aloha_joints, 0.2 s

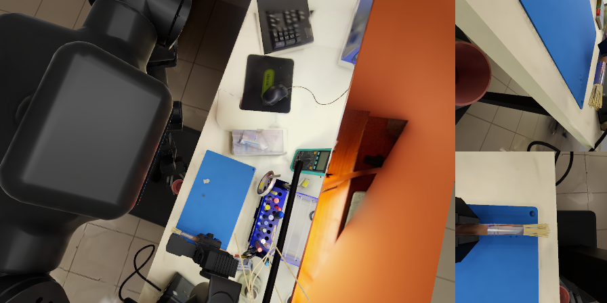R joints -31 -48 73 -99 37 -38 77, 198 -180 40, -33 1 -94, 4 100 -1, 13. L joints 21 18 -57 -60 -8 -26 12, 59 -45 -83, 49 -71 -50, -82 -57 0, 53. Camera 237 -18 952, -6 16 -99, 94 33 0
[0.368, 0.318, -1.003, -1.053, -0.140, -0.460, 0.211, 0.50, -0.545, -0.845, 1.269, -1.721, 0.646, -0.665, 1.338, 0.13]

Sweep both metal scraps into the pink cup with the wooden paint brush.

[0.368, 0.318, -1.003, -1.053, -0.140, -0.460, 0.211, 0.36, -0.476, -0.887, 1.226, -1.793, 0.619, -0.487, 1.318, 0.00]
